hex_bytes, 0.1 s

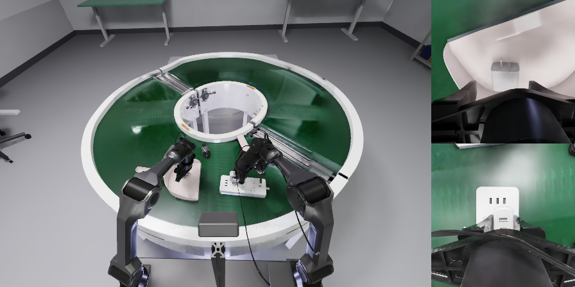R 66 749 497, -41 91 5, 12 0 99, 28. L -176 766 555, -30 94 19, -34 8 -94, 72. Camera 837, -2 73 68, 100 3 0

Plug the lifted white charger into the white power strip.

7DE8077F68037E180CFFF80080080080080080022D
